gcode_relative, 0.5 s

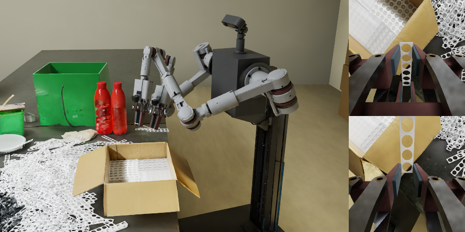R 446 37 164, 39 30 -87, 48 -88 -9, 20. L 529 78 207, 22 21 -95, 48 -88 -9, 20. Camera 941 1678 839, -32 -88 -34, -94 34 0

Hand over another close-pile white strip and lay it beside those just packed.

T1 G91 G1 X-4.2 Y-2.1 Z3.1 A0.0 B0.0 C0.0 S32.2
T2 G91 G1 X0.1 Y-0.5 Z-0.1 A-0.2 B0.0 C0.1 S18.1
